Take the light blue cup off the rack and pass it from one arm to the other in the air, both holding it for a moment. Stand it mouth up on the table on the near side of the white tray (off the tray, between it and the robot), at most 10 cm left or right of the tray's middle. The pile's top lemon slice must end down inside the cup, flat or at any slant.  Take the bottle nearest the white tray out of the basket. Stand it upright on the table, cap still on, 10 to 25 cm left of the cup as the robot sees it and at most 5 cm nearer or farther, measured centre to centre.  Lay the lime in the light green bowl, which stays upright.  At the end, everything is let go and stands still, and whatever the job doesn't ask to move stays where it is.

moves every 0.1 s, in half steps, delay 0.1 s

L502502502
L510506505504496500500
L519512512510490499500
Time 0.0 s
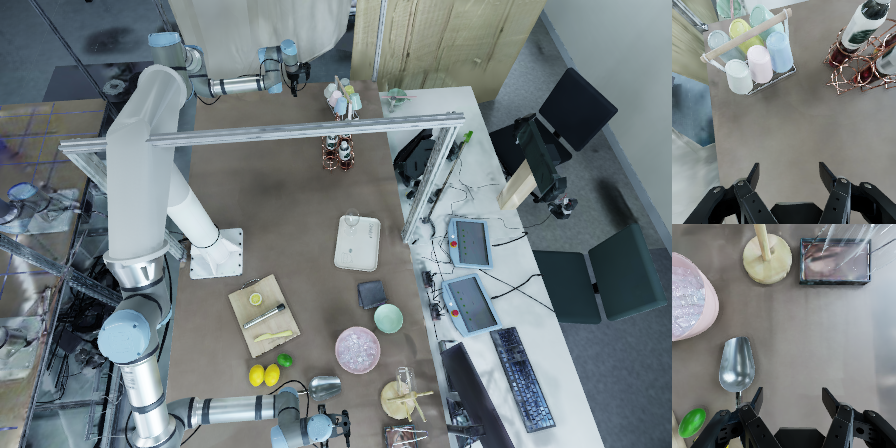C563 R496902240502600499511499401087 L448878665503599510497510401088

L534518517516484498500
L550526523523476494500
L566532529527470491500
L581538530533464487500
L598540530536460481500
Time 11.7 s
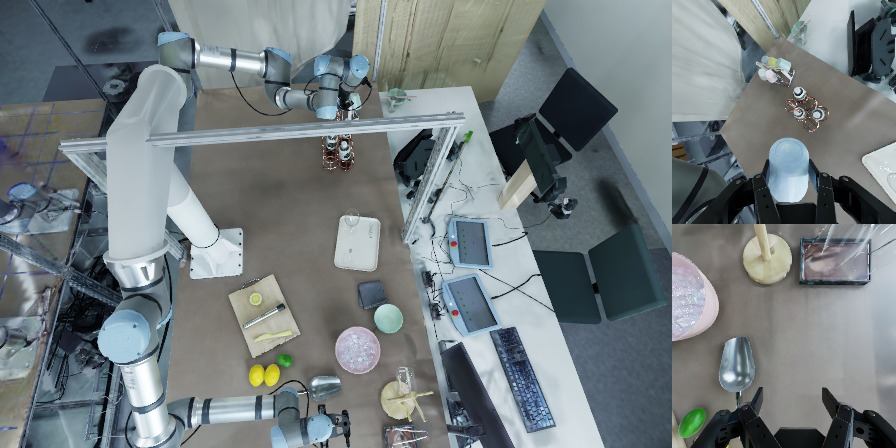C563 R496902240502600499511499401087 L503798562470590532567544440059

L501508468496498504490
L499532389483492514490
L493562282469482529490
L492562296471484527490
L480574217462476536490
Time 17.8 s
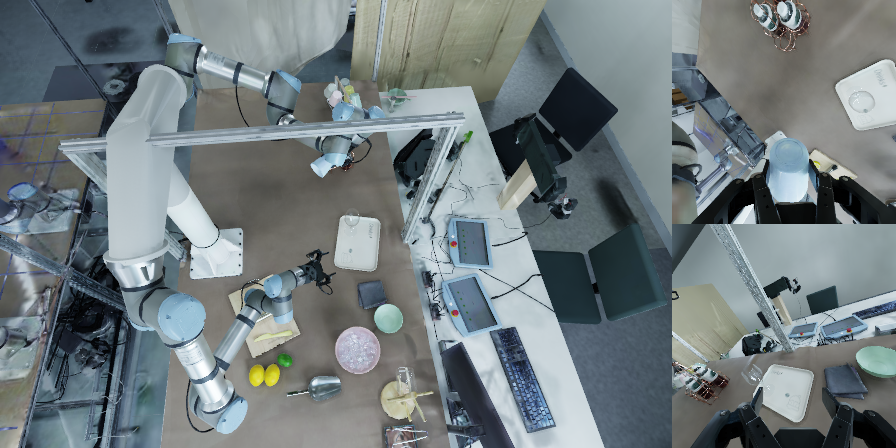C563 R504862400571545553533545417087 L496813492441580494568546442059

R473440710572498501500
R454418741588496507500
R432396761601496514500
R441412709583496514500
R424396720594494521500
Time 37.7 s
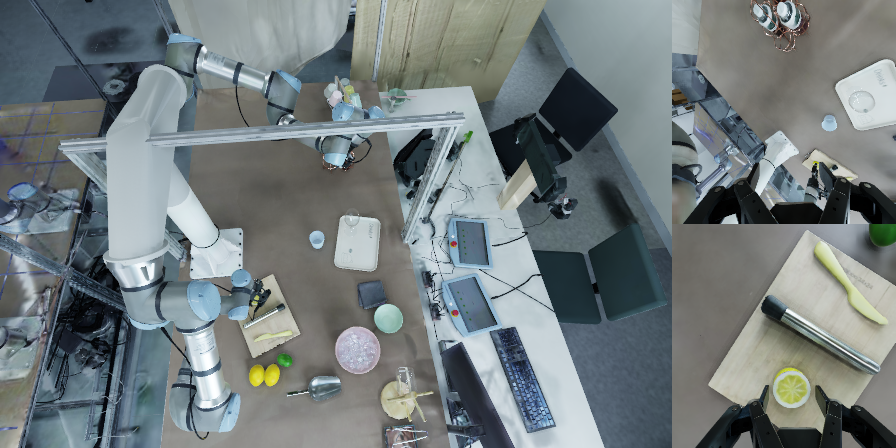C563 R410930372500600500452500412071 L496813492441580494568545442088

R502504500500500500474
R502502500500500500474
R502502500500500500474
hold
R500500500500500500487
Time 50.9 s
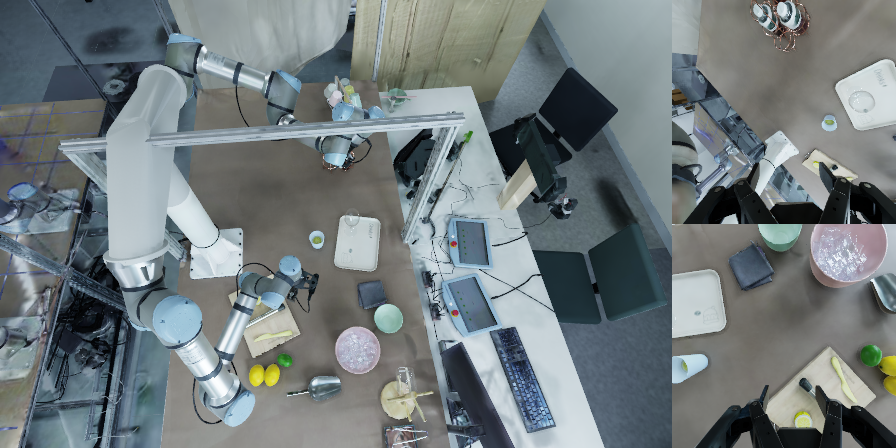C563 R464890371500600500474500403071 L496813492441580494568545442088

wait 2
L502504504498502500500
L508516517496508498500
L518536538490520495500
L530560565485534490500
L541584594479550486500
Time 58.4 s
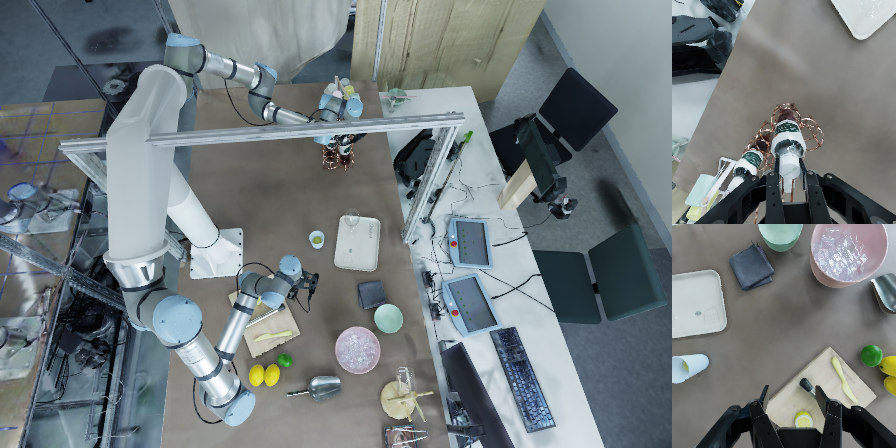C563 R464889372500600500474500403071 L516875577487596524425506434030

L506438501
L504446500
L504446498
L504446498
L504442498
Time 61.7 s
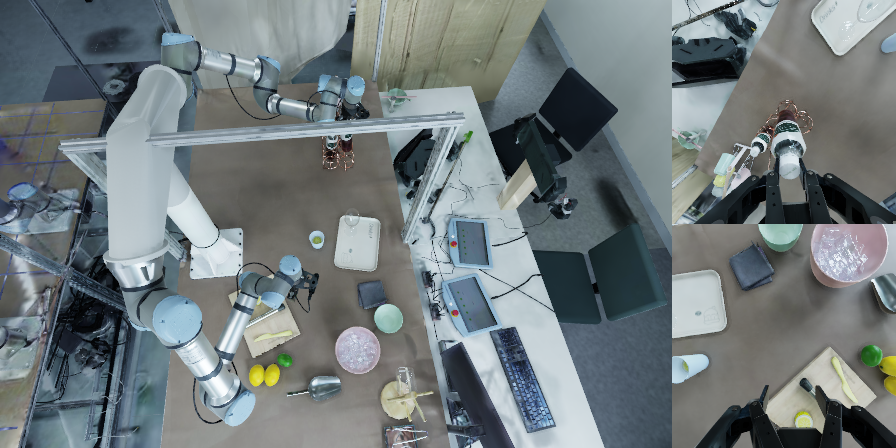C563 R464889372500600500474500403071 L516846574488596523425507434030

L426628254501502506490
L440596315
L407612278499502506490
L424584332
L379614265499500506490
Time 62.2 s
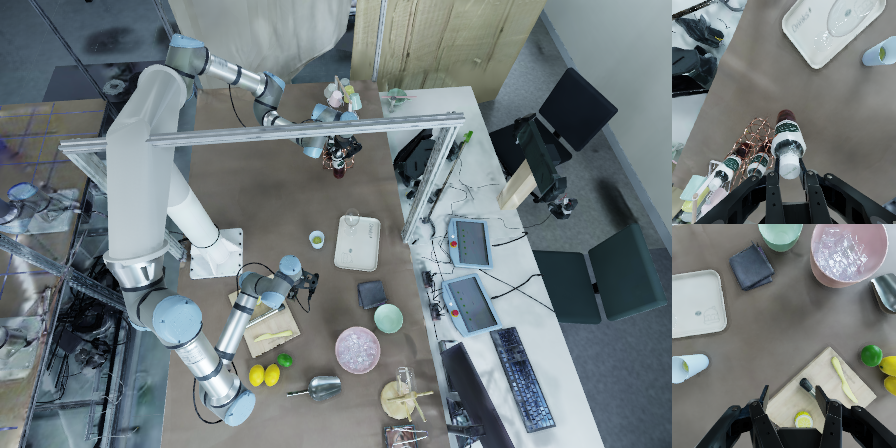C563 R464889372500600500474500403071 L506863540485596524425505434030

L400588315
L363602277
L392574333
L375576323498500504490
L388562350
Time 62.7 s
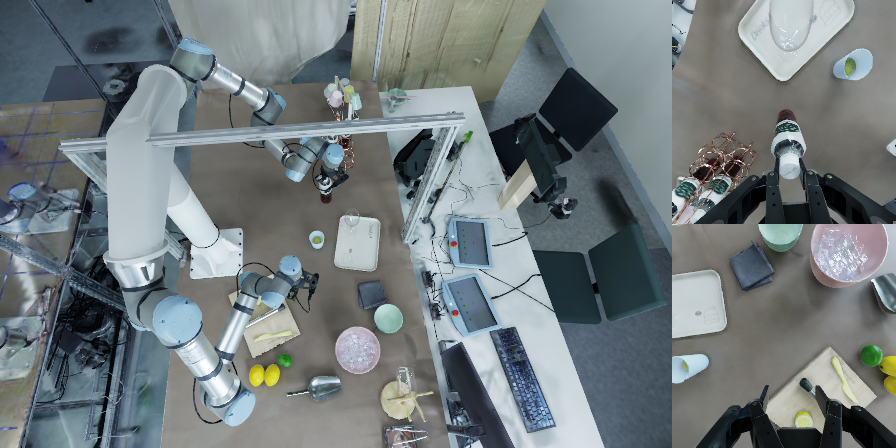C563 R464889372500600500474500403071 L490877510483596524425503434030

L414546389
L441530428
L466516460
L482508480
L491504489
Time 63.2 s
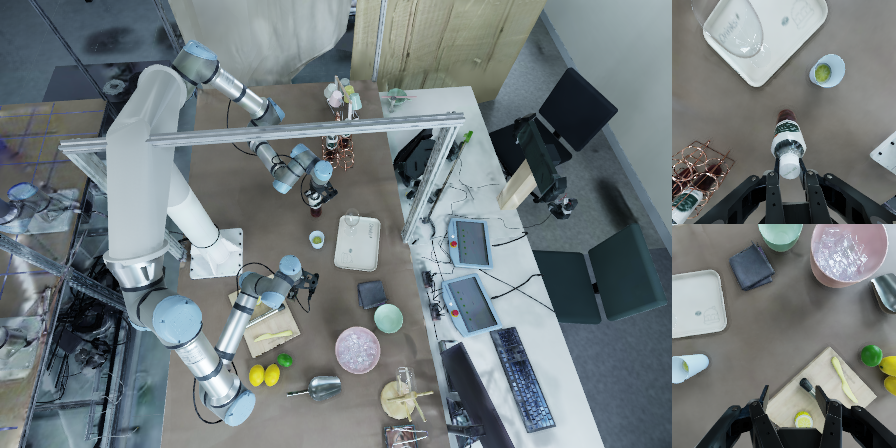C563 R464889372500600500474500403071 L479884495482596523425502434030

L495502493
L496502496
hold
hold
hold
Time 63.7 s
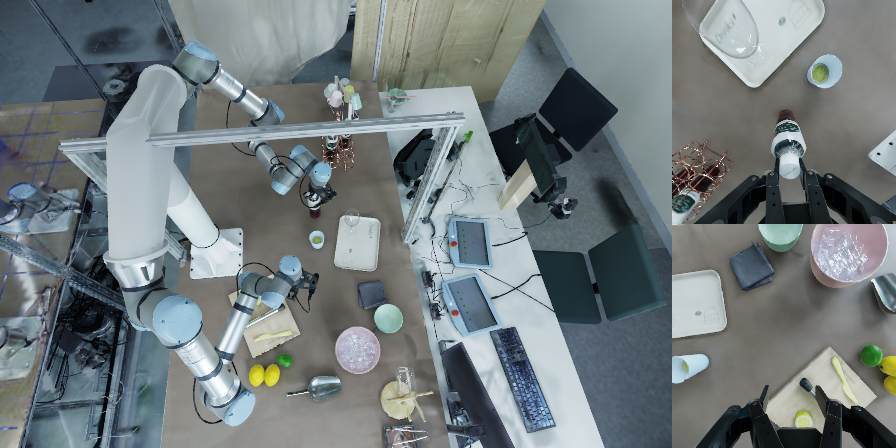C563 R464889372500600500474500403071 L478884494482596523425501434030

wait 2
L502512502
L502524502
L502528502
L500530504
L500530504
L500522504
L500518504
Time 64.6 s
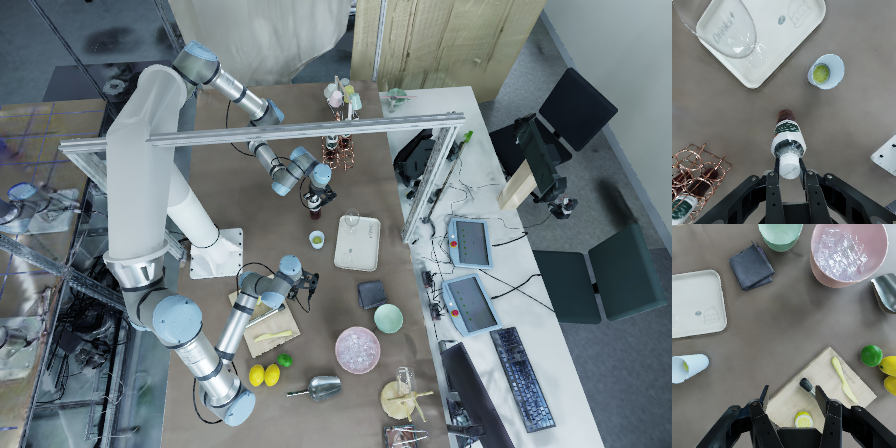C563 R464889372500600500474500403071 L478887494482596523424501435030

L500512504502500502520
L498510504502500502520
L498508504500500502520
L498504502500500502520
L500504502500498500516
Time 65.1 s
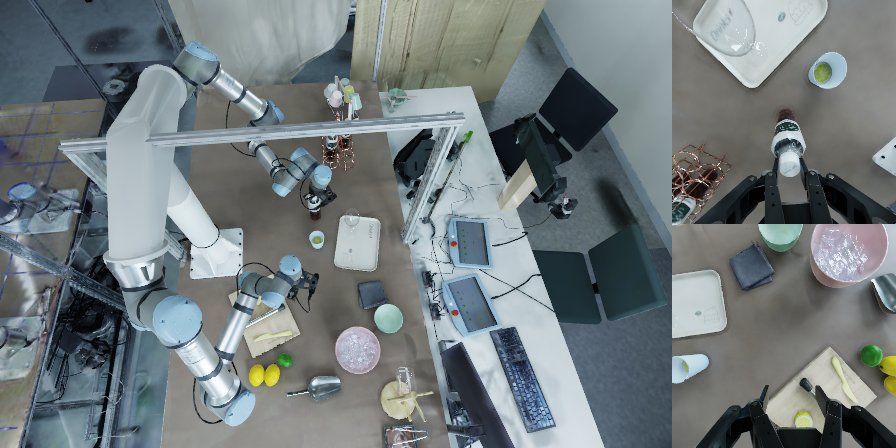C563 R464889372500600500474500403071 L478889494482596523424501435042

hold
hold
hold
hold
hold
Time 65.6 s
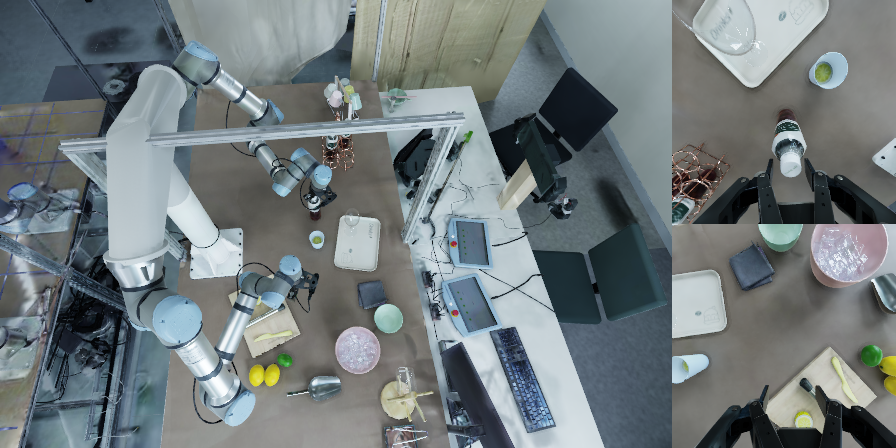C563 R464889372500600500474500403071 L478889494481596523425501434050

hold
hold
L500486500500502500538
L500474500500502500538
L500462500500502500538
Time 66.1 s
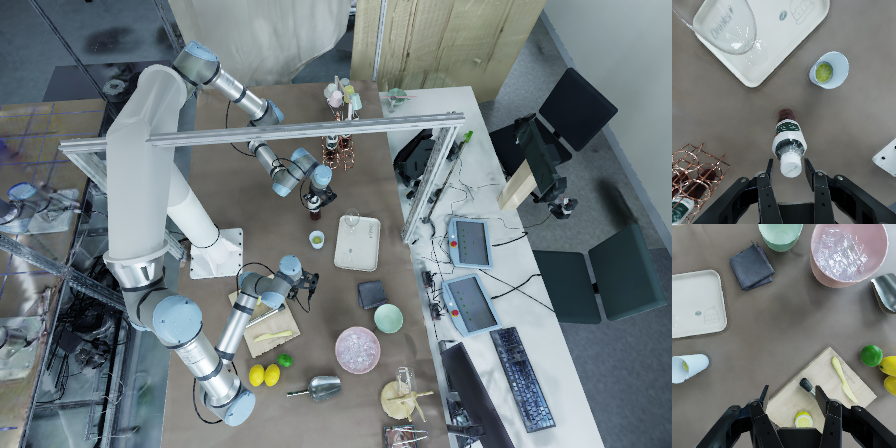C563 R464889372500600500474500403071 L478889494481596523425501434050

L500452498500500500538
L502446498500500500526
L502446498500500500511
L502444498
L502446498
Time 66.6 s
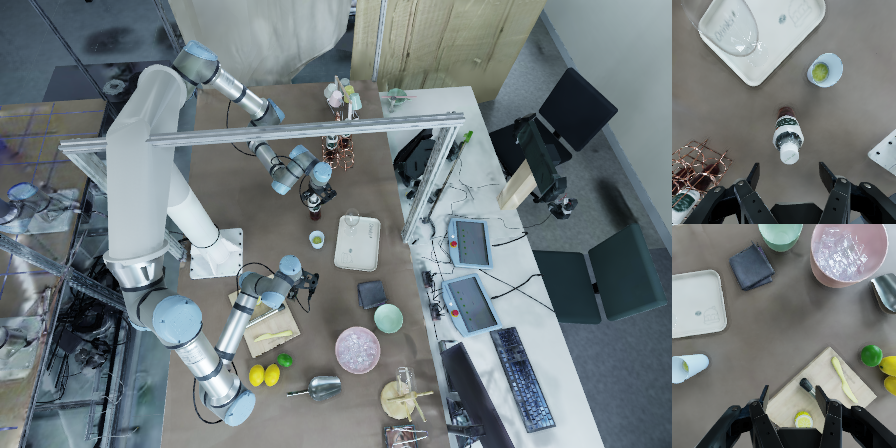C563 R464889372500600500474500403071 L477883494481595523425501434088

L502458498
L502470498
L502480498
L502488498
L502492498
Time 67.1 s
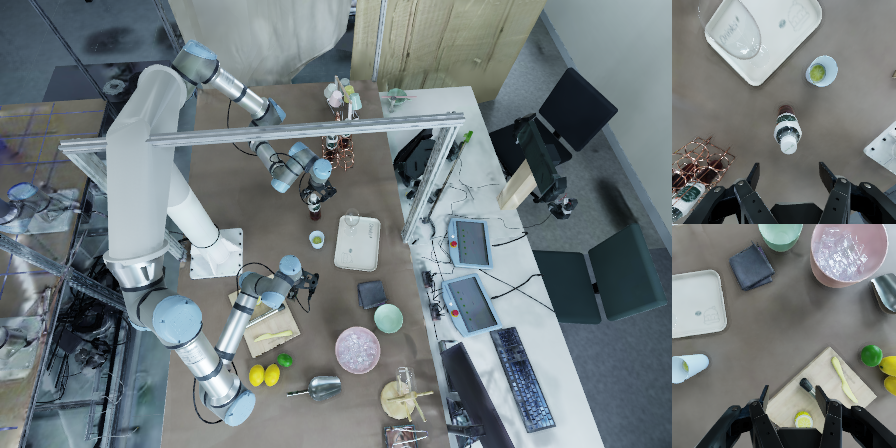C563 R464889372500600500474500403071 L477878494481595523425501434088

L502496498
hold
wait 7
R499506492
R499526472500498500500
R496552439500494500500
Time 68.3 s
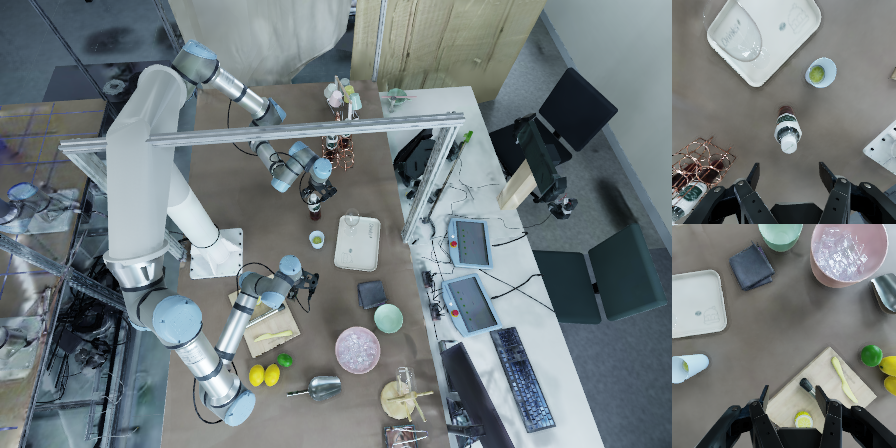C563 R464890372500600500474500403071 L478877494481595523425501434088

R492584397500488500500
R484610356500484500500
R472626316500480500500
R457632283500476500500
R461600323500482500500
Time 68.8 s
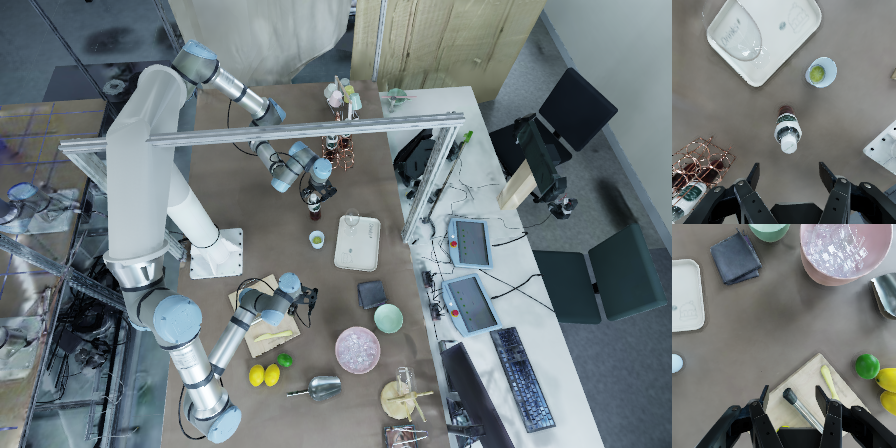C563 R463902356500600500480500402071 L478877494481595523425501434088

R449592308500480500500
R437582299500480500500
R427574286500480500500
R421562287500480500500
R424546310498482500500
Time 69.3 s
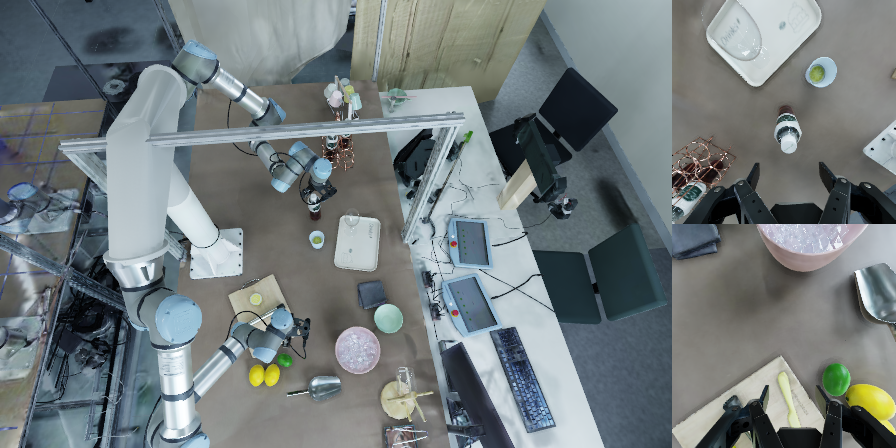C563 R455916326500600500491500400071 L478877494481595523425501434088

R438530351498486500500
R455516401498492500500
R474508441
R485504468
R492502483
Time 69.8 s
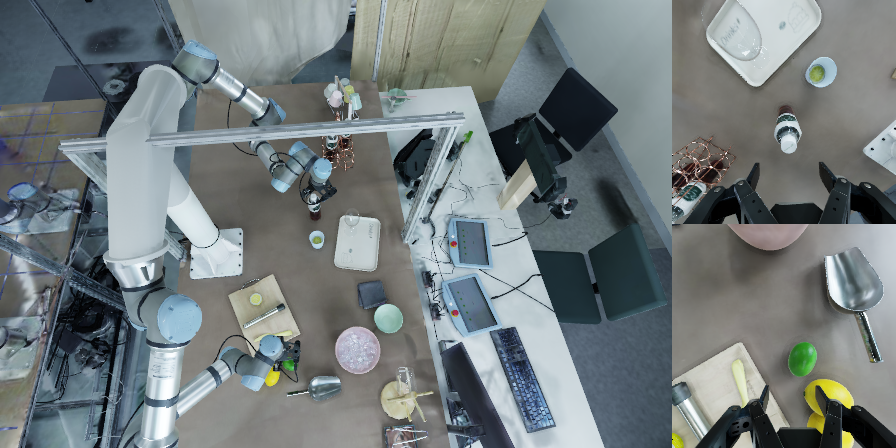C563 R447921306500600500497500400071 L478877494481595523425501434088

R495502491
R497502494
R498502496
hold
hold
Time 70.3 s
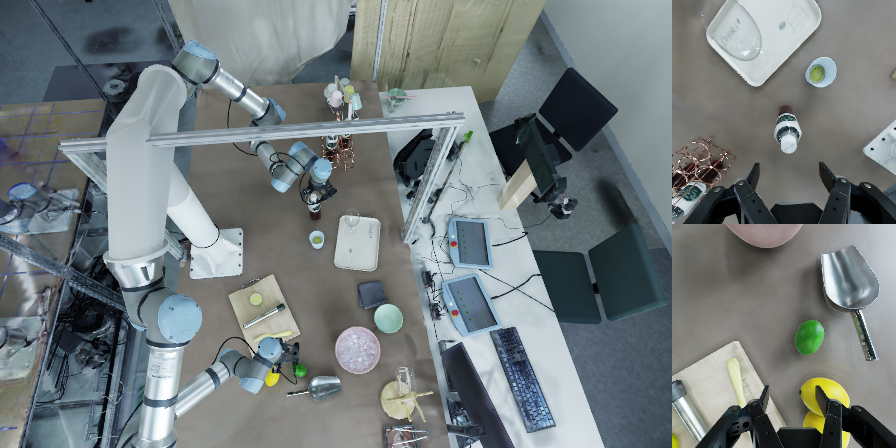C563 R446921304500600500497500400071 L478877494481595523425501434088

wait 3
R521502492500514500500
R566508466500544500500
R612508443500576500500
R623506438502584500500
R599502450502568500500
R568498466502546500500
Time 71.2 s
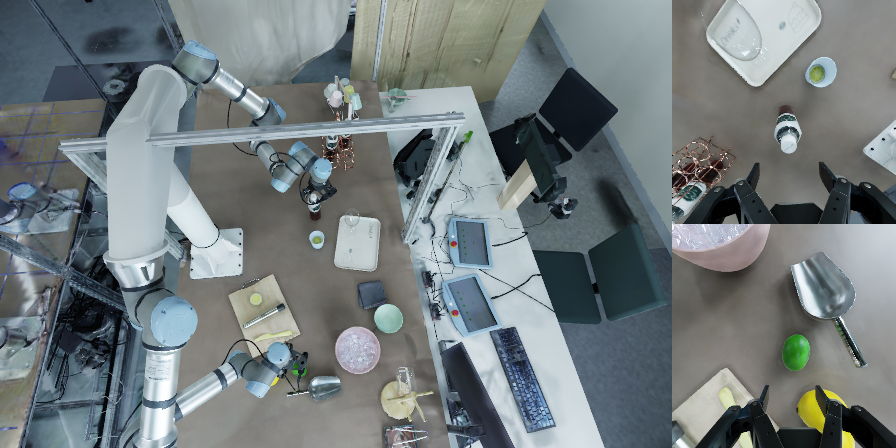C563 R456922298500600499474499404071 L478877494481595523425501434088

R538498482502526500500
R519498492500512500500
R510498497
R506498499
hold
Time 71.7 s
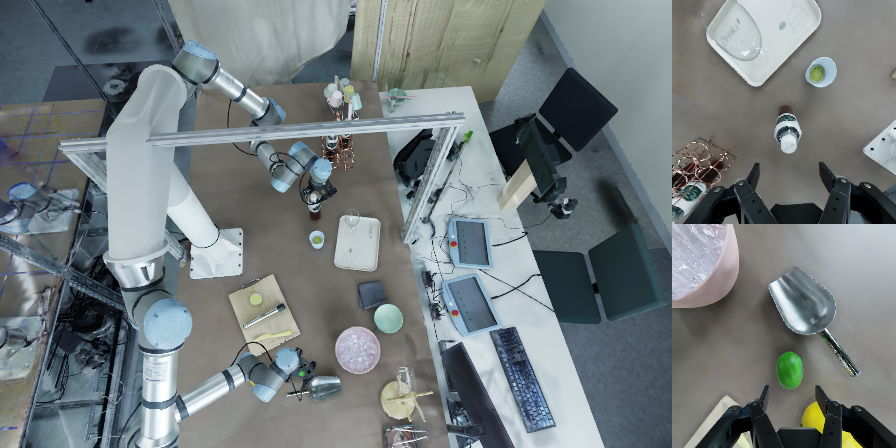C563 R462922295500600500460500409071 L478877494481595523425501434088

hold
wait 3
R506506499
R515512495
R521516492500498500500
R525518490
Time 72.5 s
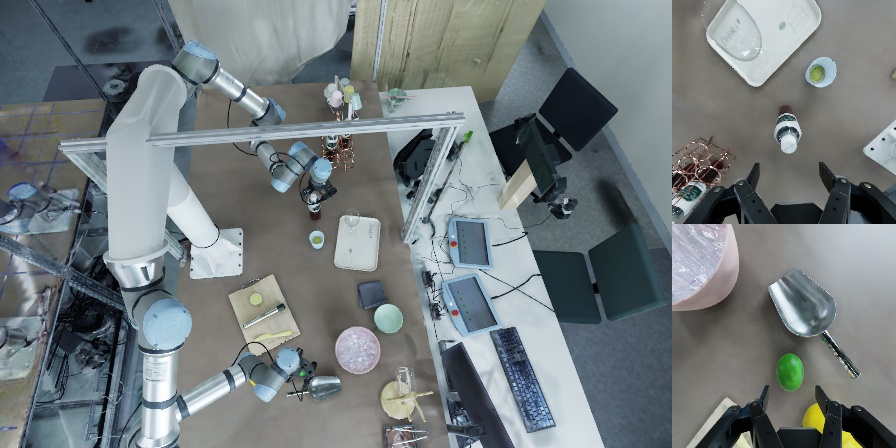C563 R463923295500600500459500409071 L478877494481595523425501434088

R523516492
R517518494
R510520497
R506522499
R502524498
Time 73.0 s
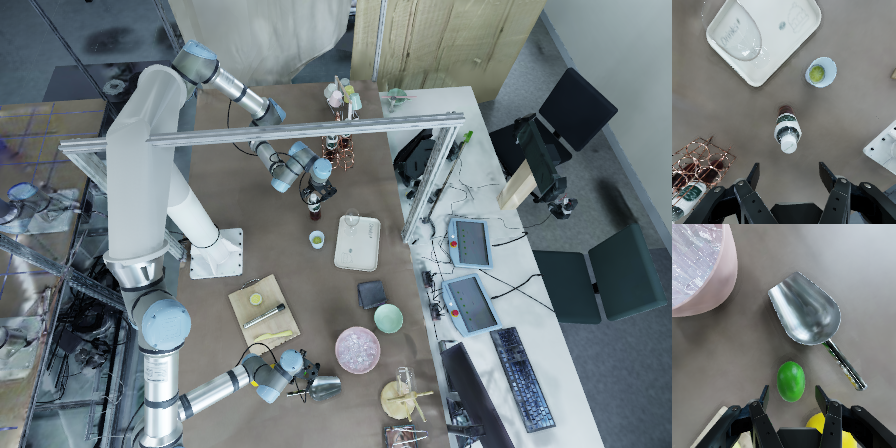C563 R466925294500600500460500408071 L478877494481595523425501434088

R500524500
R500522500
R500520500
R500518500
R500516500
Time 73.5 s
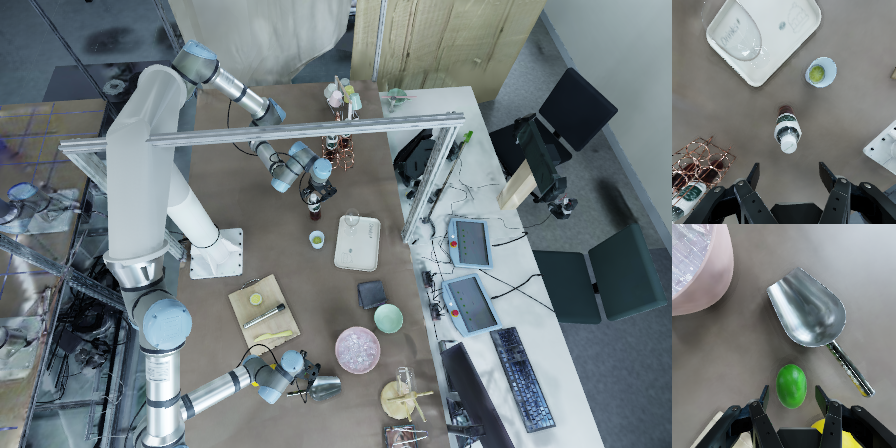C563 R467928293500600500460500408071 L478877494481595523425501434088

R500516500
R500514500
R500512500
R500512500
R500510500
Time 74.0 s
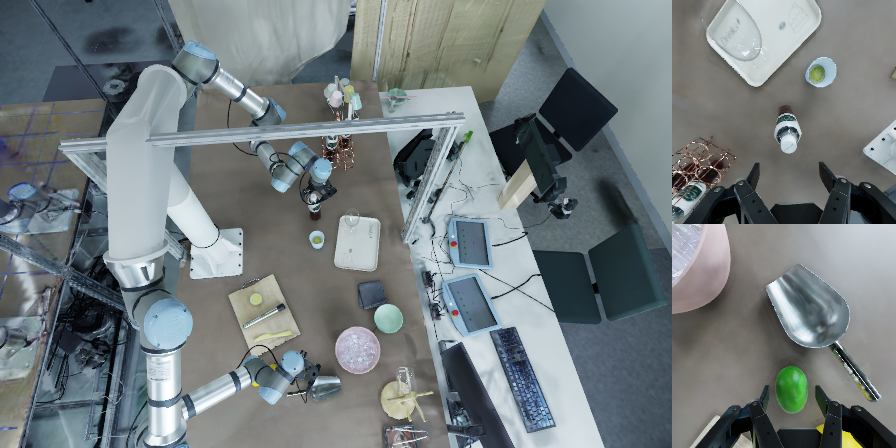C563 R467930293500600500460500408071 L478877494481595523425501434088

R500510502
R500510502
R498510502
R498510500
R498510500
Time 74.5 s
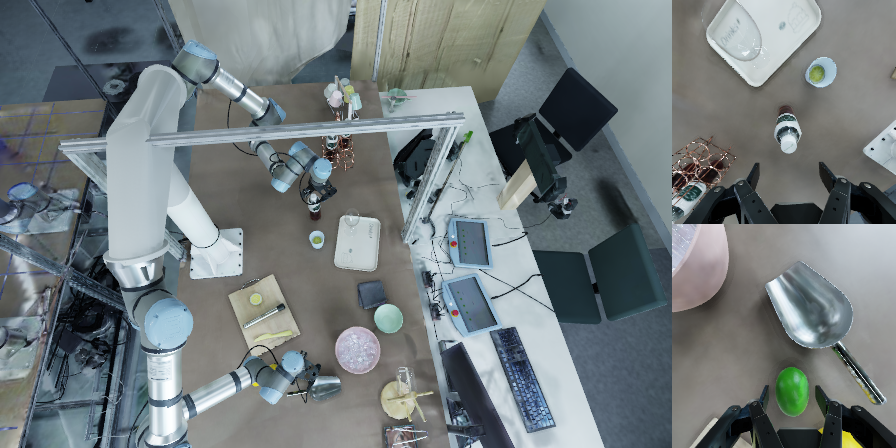C563 R467932294500600500460500408071 L478877494481595523425501434088

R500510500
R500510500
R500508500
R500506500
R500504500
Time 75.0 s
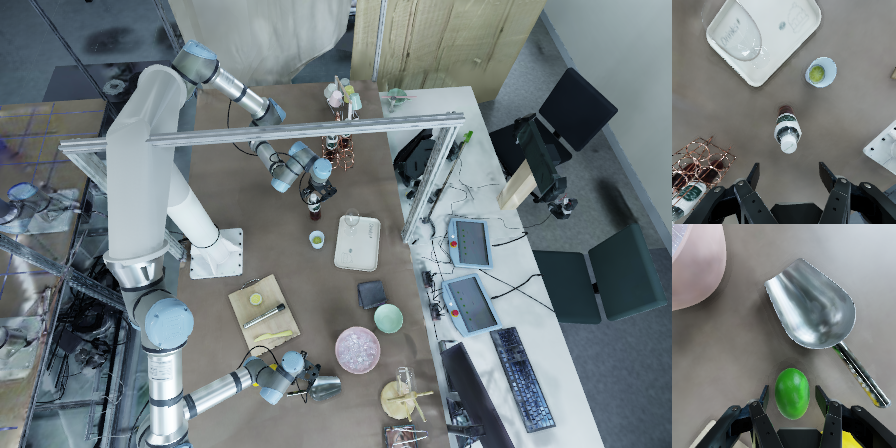C563 R467933293500600500460500408071 L478877494481595523425501434088

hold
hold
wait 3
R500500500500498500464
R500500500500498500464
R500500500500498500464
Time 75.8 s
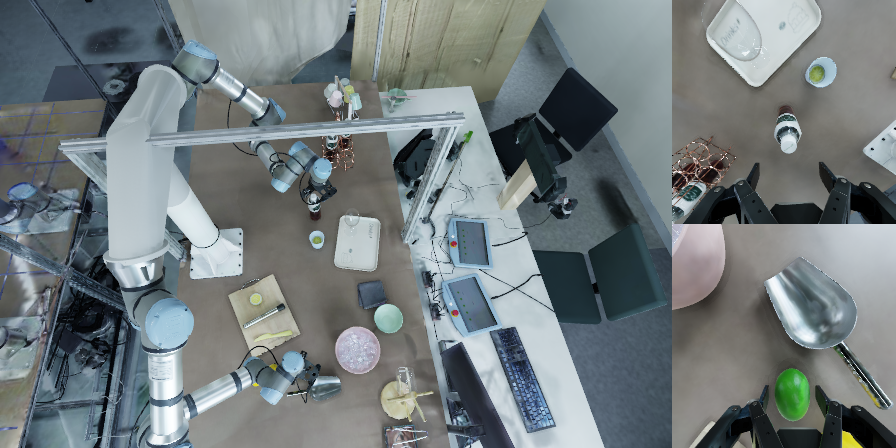C563 R467934293500600500460500408071 L478877494481595523425501434088

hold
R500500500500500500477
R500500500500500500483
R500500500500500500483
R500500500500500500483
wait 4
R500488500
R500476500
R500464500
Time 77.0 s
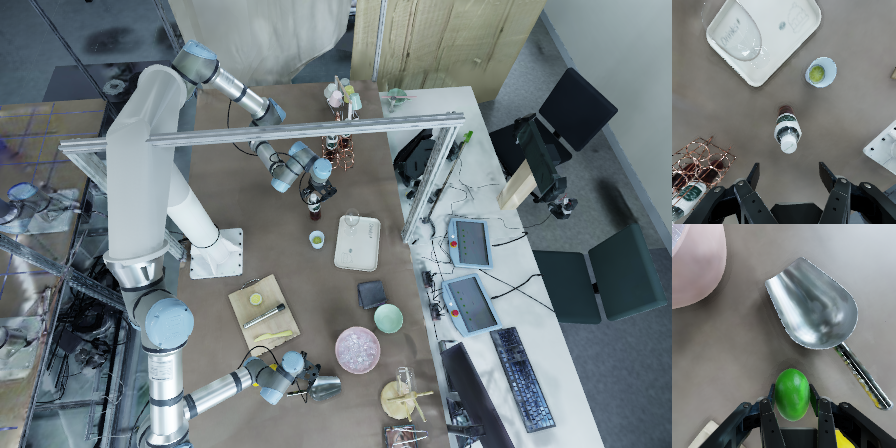C563 R467933294500600500461500408052 L478877494481595523425501434088

R500456500
R498452500
R498450500
R498448498
R498450498
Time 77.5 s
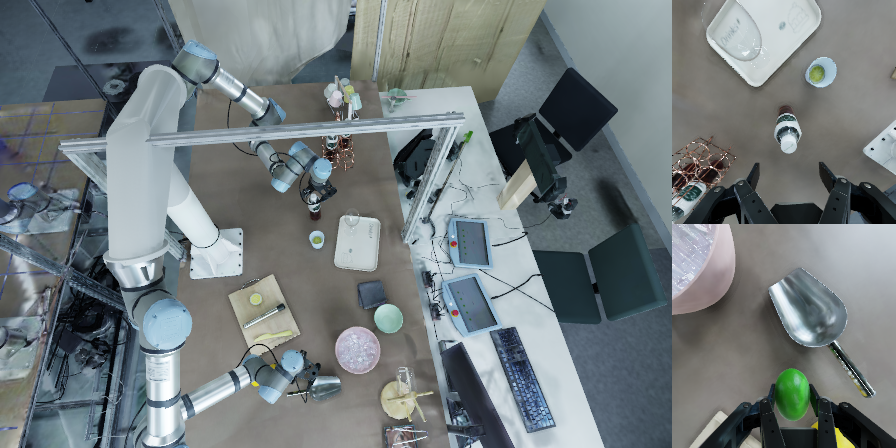C563 R467927294500600500461500408052 L478877494481595523425501434088

R500462498
R500474498
R500484500
R500492500
R498494500
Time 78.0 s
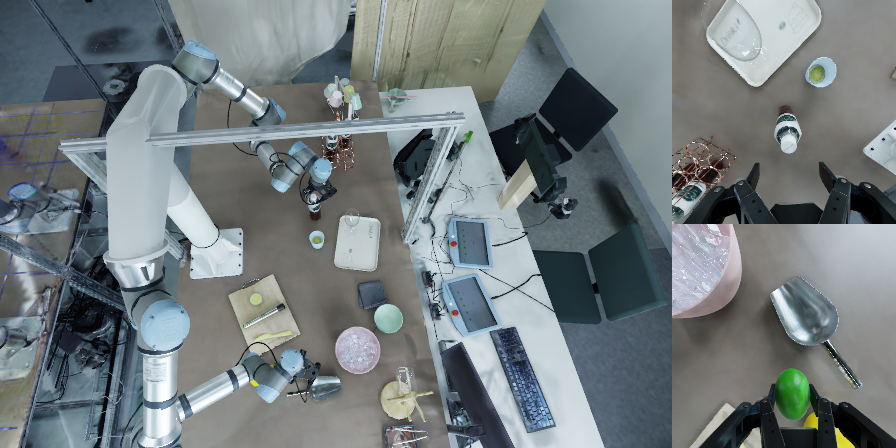C563 R467922294500600500461500408052 L478877494481595523425501434088

hold
hold
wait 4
R511498507
R541488528
R582468560
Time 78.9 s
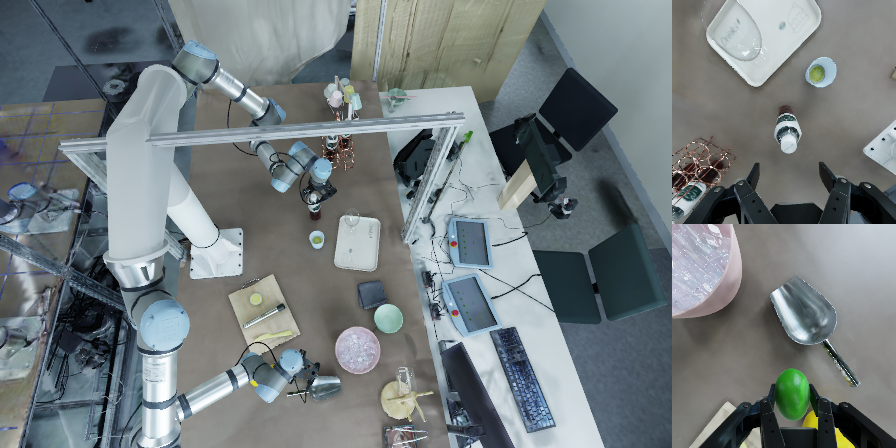C563 R467922294500600500461500408052 L478877494481595523425501434088

R627440593
R663406623
R685372641
R648390613
R643370615
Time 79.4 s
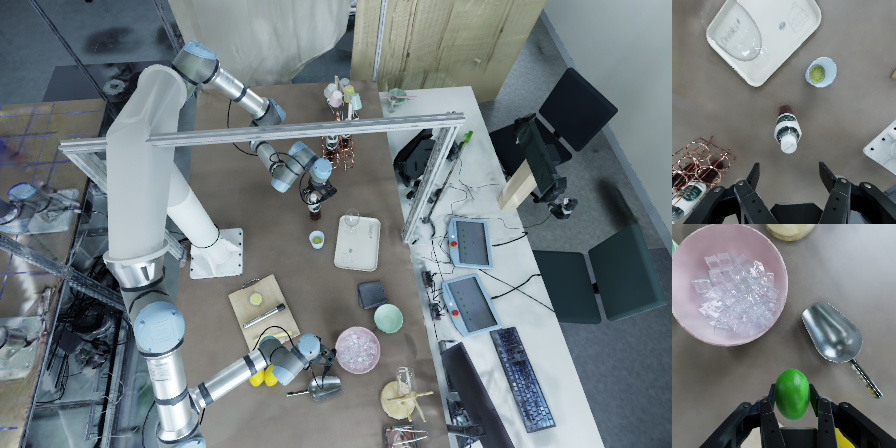C563 R485912308500600500461500408052 L478877494481595523425501434088

R632358607
R619356602
R596374584
R565410557
R539444534
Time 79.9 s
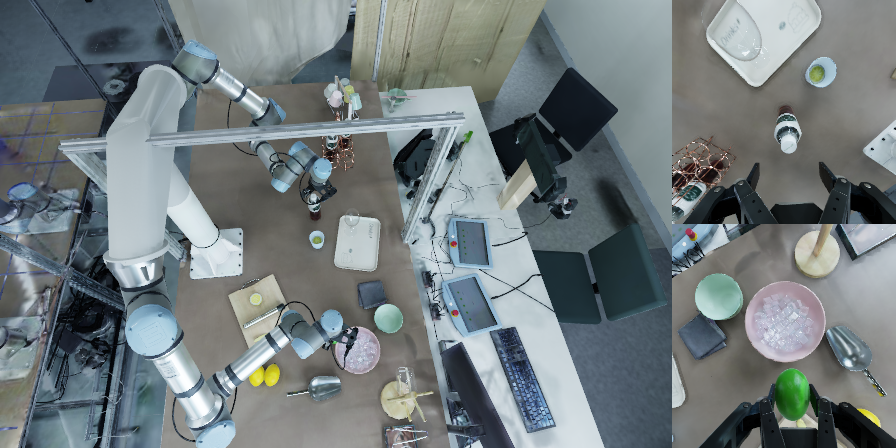C563 R504892323500600500461500408052 L478877494481595523425501434088

R520470518
R509486509
R504494502
hold
R498504498
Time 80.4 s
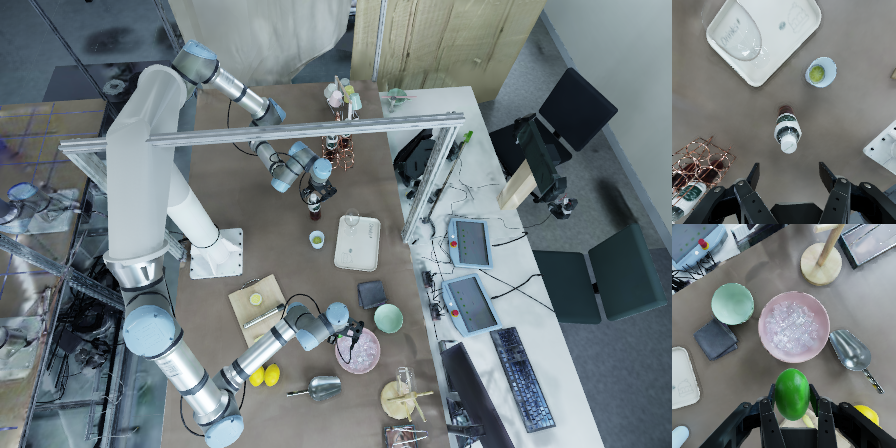C563 R508886327500600500461500408052 L478877494481595523425501434088

R498506498
R496506498
R496506498
R496506498
R498504498
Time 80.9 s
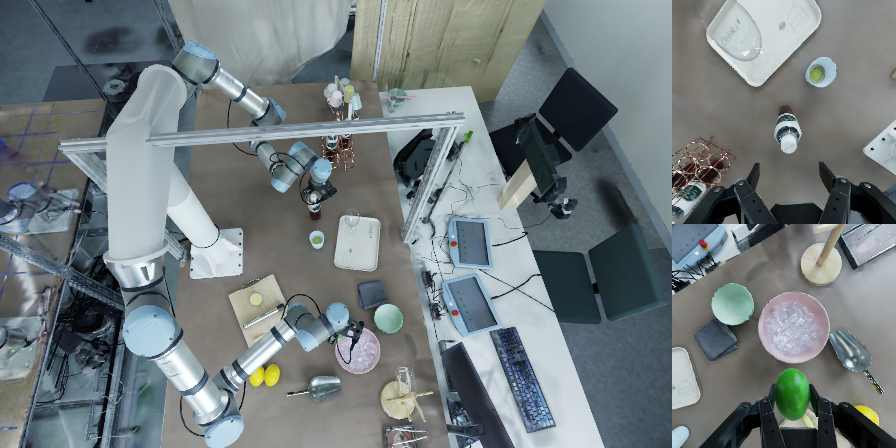C563 R508887327500600500461500408052 L478877494481595523425501434088

hold
hold
R506502503
R522510506
R545522512
R576536524
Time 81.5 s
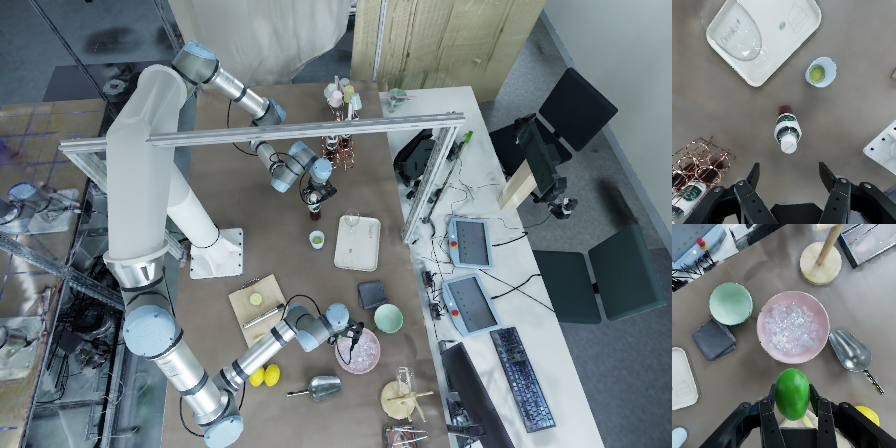C563 R509888326500600500461499408052 L478877494481595523425501434088

R603550532
R629562541
R648570549
R661576556
R669576561
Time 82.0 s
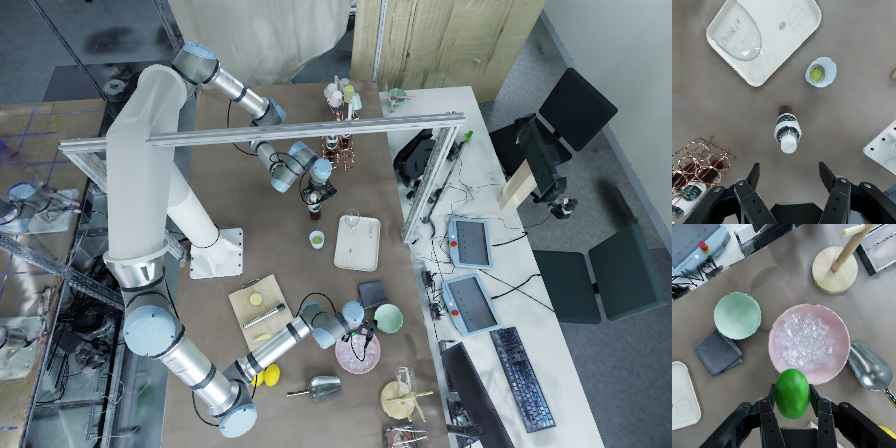C563 R524896331500600499461499408052 L478877494481595523425501434088

R668574567
R664568568
R654562569
R642554570
R626544567
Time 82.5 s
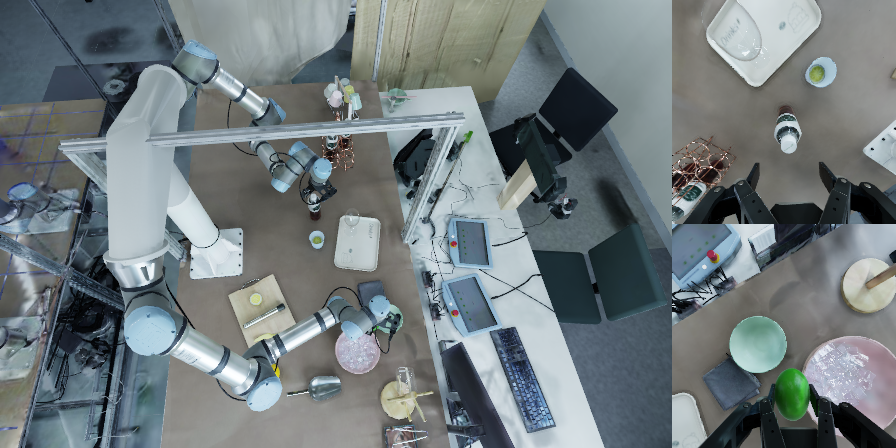C563 R549908340500600499461499408052 L478877494481595523425501434088

R608534563
R591526557
R573518551
R556510542
R539506532
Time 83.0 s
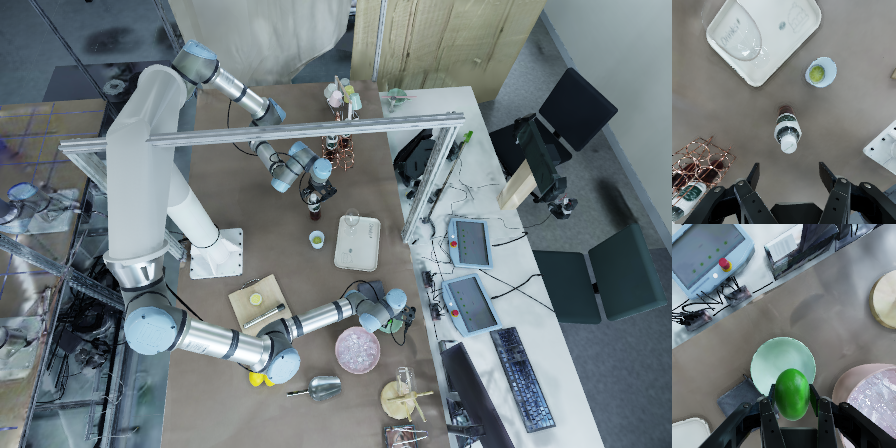C563 R565913348500600499461499408052 L478877494481595523425501434088

R524502522
R515498516
R509498511
R505496507
R503496506
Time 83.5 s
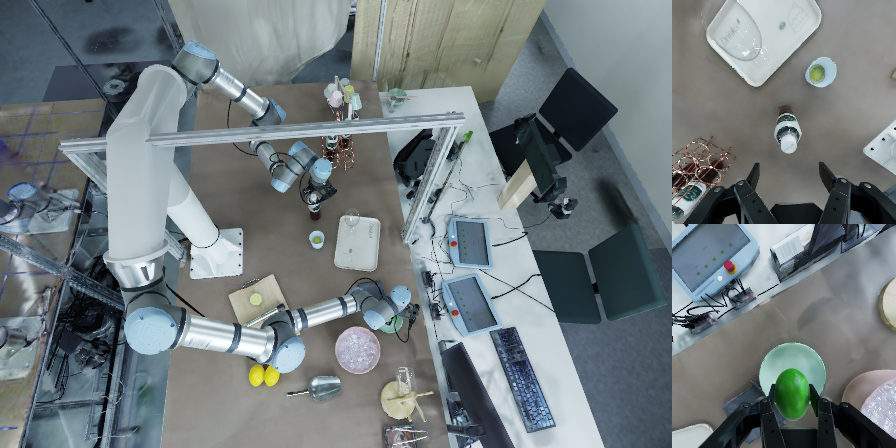C563 R568914351500600499461499408052 L478877494481595523425501434088

R502496504
R502496504
R502496504
R502498502
hold
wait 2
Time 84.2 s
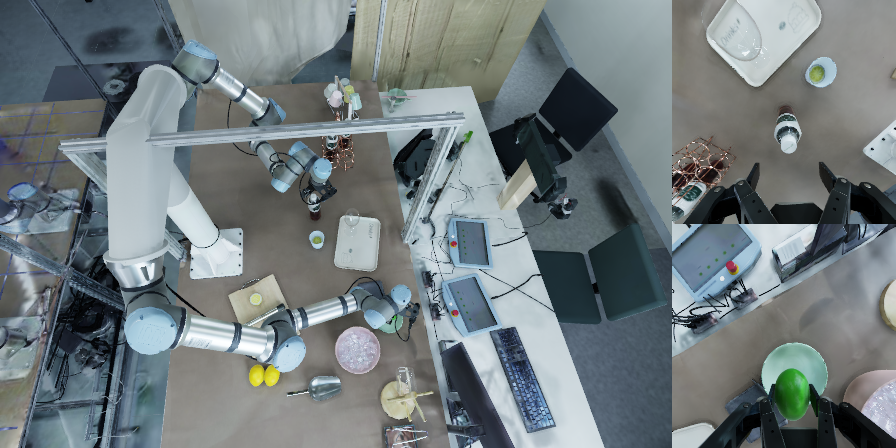C563 R569914352500600500461500408052 L478877494481595523425501434088

hold
R500512498
R500524496
R500534496
R498542496
R498548496
R498544496
R498546496
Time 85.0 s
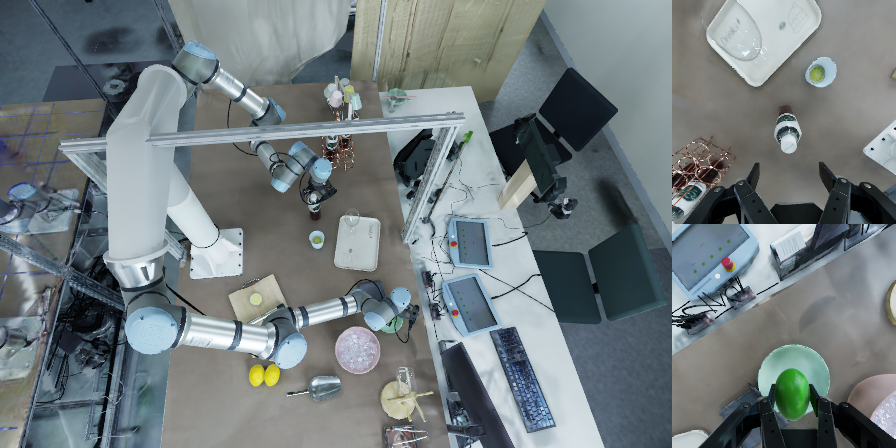C563 R569919351500600500461500408052 L478877494481595523425501434088

R498546496
R498548496
R498548496
R498550496
R498546496
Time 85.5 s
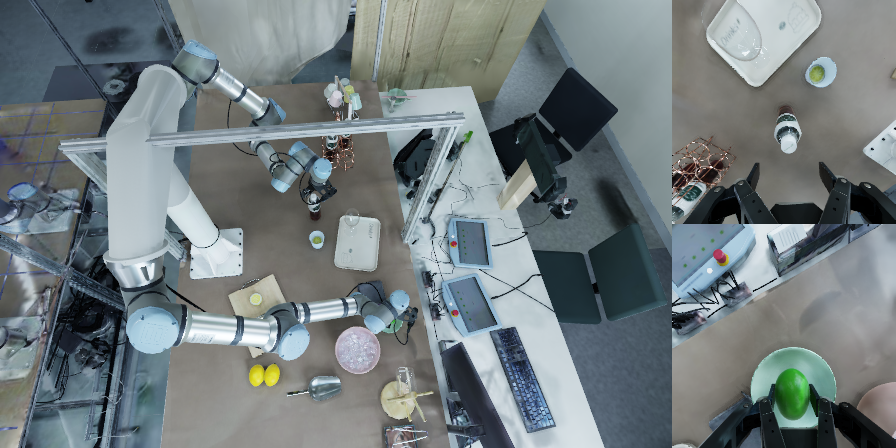C563 R569926350500600500461500408052 L478877494481595523425501434088

R496536498500500496490
R496524498
R496516500
R498510500
R498506502
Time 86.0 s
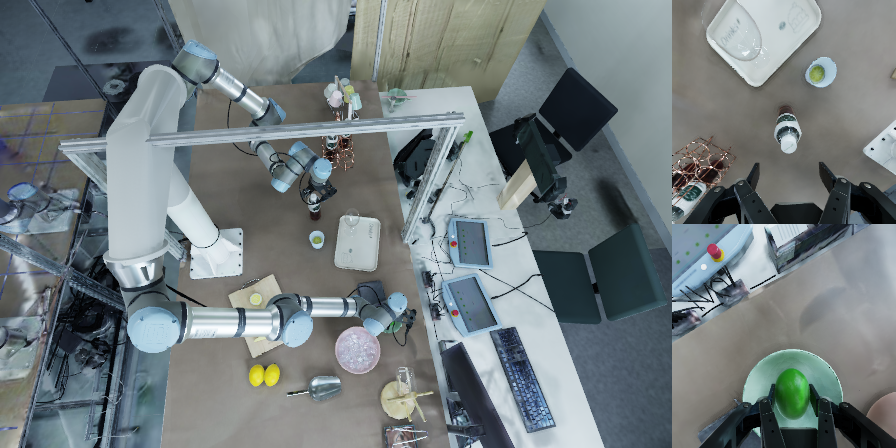C563 R569930349501600500461500408052 L478877494481595523425501434088

hold
hold
hold
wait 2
R502500498500500496490
R506504499501500492490
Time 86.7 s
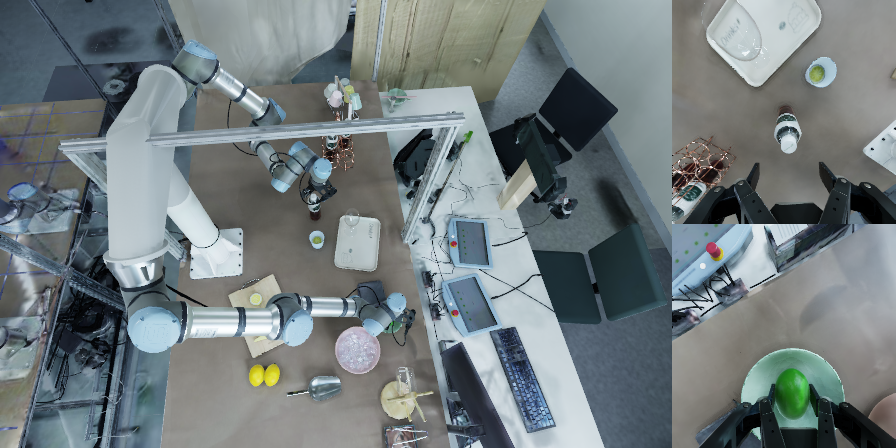C563 R568931350502600500461500408052 L478877494481595523425501434088

R504508496501500492490
R501510494499500494490
R500508496500500496514
R498506496500500498513
R498506496500500498513
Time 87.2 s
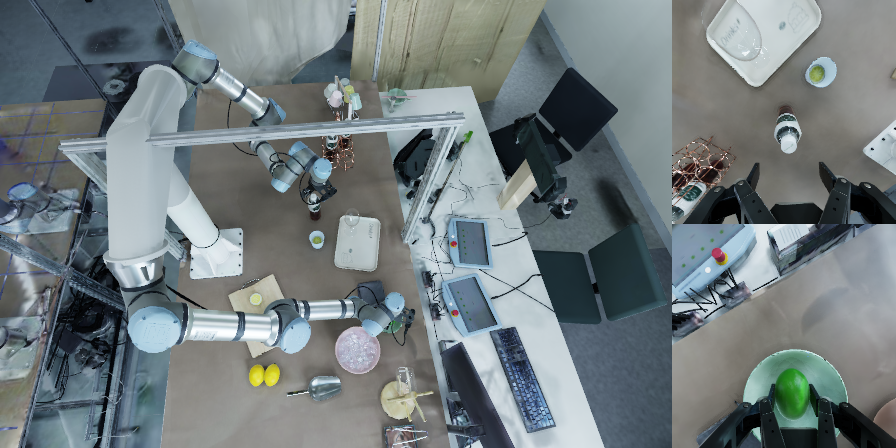C563 R569932350505600500461502408052 L478877494481595523425501434088

R498504496500500500513
R498504496500500500510
R498502496
R498502496
hold
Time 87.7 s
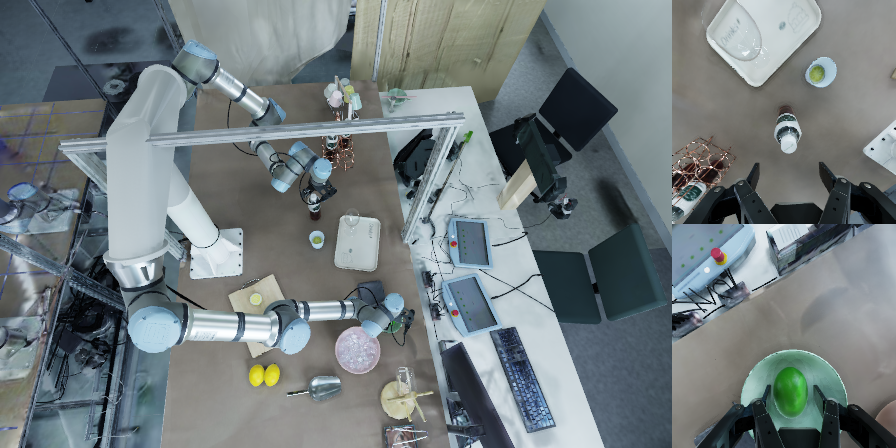C563 R569932350505600500461502408066 L478877494481595523425501434088

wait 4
R502488500
R502476500
R502464500
R502454498
R502450498
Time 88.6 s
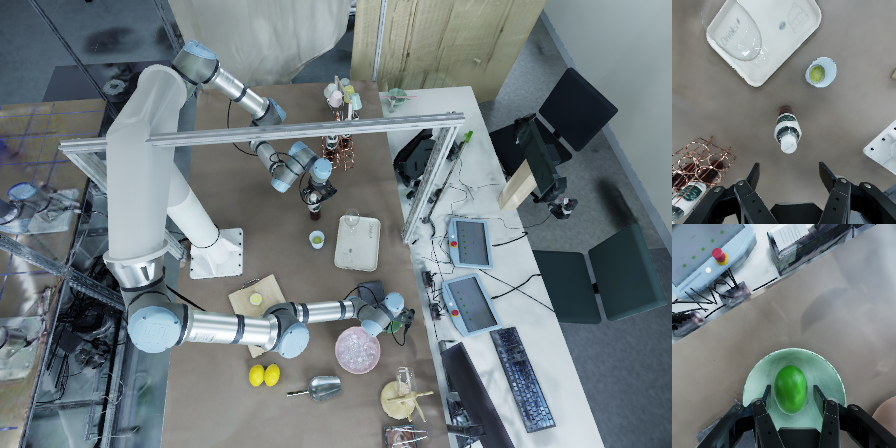C563 R569930350505600500461502408066 L478877494481595523425501434088

R502448498
R502452498
R502452498500502498521
R502450498500502498521
R502450498500502500521
